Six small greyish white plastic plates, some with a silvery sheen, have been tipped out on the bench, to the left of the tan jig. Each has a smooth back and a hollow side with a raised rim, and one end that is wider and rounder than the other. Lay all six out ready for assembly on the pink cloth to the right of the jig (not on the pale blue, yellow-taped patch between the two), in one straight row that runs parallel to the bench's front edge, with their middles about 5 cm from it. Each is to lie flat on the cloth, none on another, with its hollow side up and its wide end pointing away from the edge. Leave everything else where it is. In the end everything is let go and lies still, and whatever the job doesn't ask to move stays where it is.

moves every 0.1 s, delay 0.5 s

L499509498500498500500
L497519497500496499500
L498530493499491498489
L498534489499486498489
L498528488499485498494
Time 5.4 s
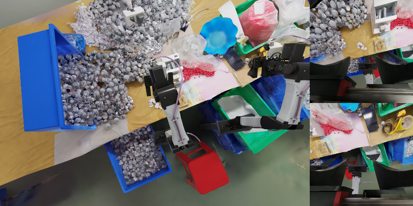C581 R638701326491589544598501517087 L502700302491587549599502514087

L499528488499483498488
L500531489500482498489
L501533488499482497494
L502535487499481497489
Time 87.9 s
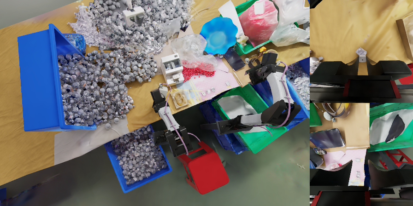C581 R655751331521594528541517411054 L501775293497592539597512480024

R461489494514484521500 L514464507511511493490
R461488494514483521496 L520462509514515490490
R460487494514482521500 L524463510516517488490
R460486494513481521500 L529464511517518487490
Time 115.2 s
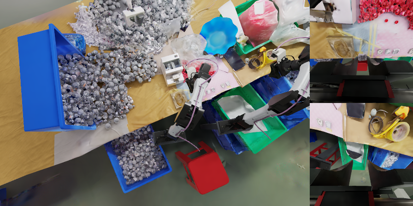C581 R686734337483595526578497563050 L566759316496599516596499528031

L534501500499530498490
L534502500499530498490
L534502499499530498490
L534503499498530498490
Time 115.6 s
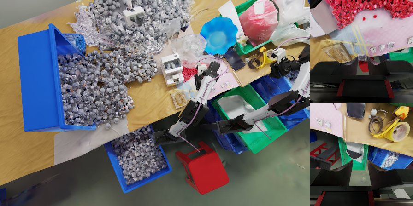C581 R686734337483595526578497563050 L576759319501598517600499501031

L534504499499530499490
L534504499499530498490
L534505499499530498490
L534505499499530498490
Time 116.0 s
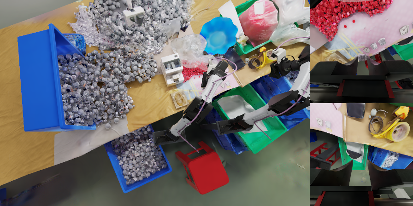C581 R686734337483595526578497563050 L585760321505598518597499476031

L534506499499530498490
L534507498499530498490
L534509497500530498490
L533510497500530498490
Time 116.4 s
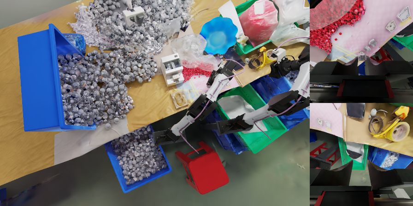C581 R686734337483595526578497563050 L597761324511598517584499446031

L531514496500530498490
L529516497500529498490
L520514495499522498490
L513515494498515499490
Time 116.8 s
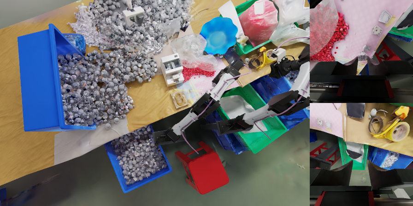C581 R686734337483595526578497563050 L607763327516597515566501425031

L509516493497510498490
L509517494497507498490
L507519491496506499490
L504522488495505500490
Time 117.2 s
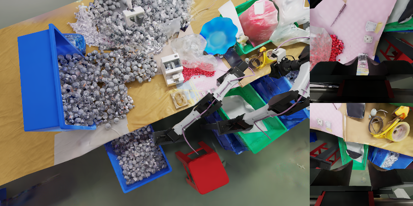C581 R686734337483595526578497563050 L614767328520597513548502412031

L502520487495505500490
L501519486494504501490
L502517487495503500490
L503517488495503499490
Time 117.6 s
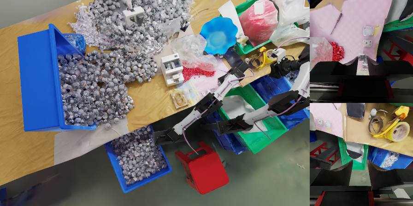C581 R686734337483595526578497563050 L616769330523596515542504409031

L502518486494503500490
L502513486495503500490
L503511488495503500490
L502510487495502500490
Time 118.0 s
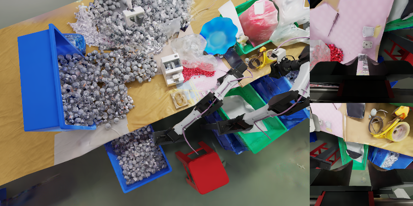C581 R686734337483595526578497563050 L616772330522596514541504409031

L502509488495502500490
L502509487495502500490
L502509488495502500490
L502509489495502500490
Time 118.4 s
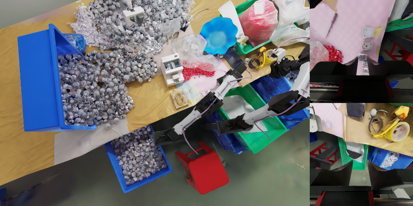C581 R686734337483595526578497563050 L616774329522596514540504409031

L501506492497501500490
L499505495
L499502498
hold
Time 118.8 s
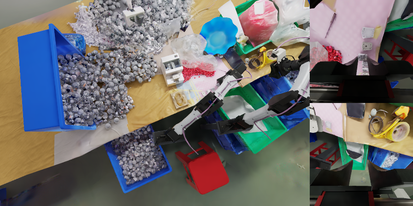C581 R686734337483595526578497563050 L617775328523597512539502408031

hold
hold
hold
hold
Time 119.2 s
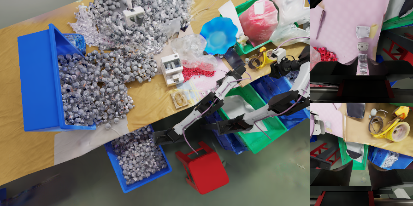C581 R686734337483595526578497563050 L616777326522597509539500408031

hold
hold
hold
L501499501500500499521
L501499501500500500521
L501499501500500500515
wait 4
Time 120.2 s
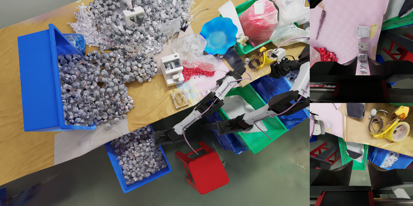C581 R686734337483595526578497563050 L617777326522597509539499408050

hold
L499495500501500499500
L499491500
L499484500502500498500
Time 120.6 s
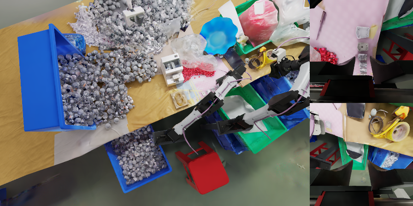C581 R686734337483595526578497563050 L617777326523597509539499408051

L499478500502500498500
L498472499502500498500
L498466499503500497500
L496456496504500495527
L491447490505500495527
L483445482504500496524
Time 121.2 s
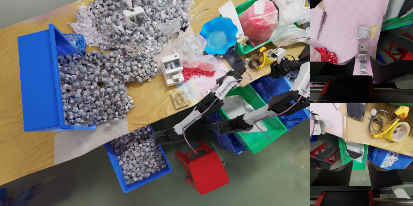C581 R686734337483595526578497563050 L616777326521597508539499408051

L479451477503500497509
L481464478502500498505
L484473482
L490482489
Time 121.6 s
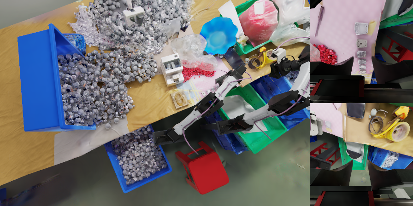C581 R686734337483595526578497563050 L614771324522597508539499408077

L495486494
L497488496
L498488496
L498488497
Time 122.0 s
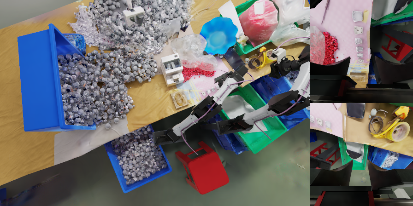C581 R686734337483595526578497563050 L609760318523597509538500408086

L498487497502500498500
L499488498502500498500
L499492499
L499498499
L499502500
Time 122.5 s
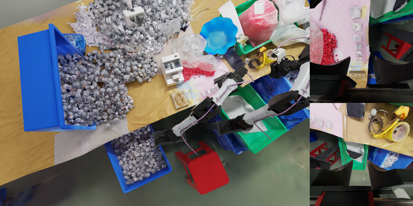C581 R686734337483595526578497563050 L608760317523597509538499408086

L500503500
L500501500
hold
hold
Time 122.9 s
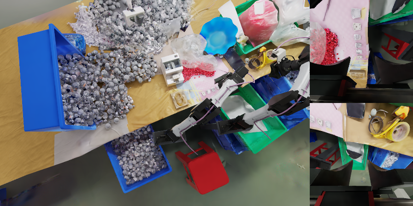C581 R686734337483595526578497563050 L608756316525596511538501408086

hold
hold
hold
hold
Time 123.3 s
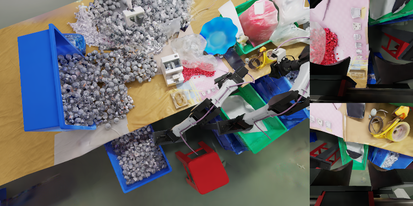C581 R686734337483595526578497563050 L607756316525596511538500408086

hold
hold
hold
hold
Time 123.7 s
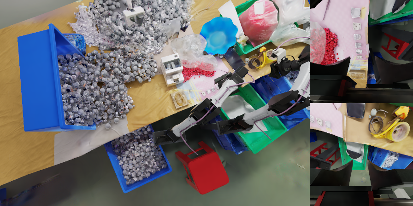C581 R686734337483595526578497563050 L607756316525596511538500408086

hold
hold
hold
hold
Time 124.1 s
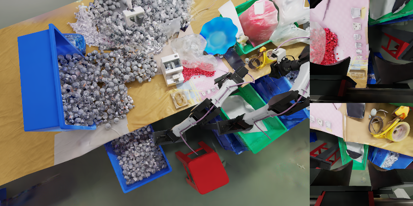C581 R686734337483595526578497563050 L607756316525596511538500408086

done
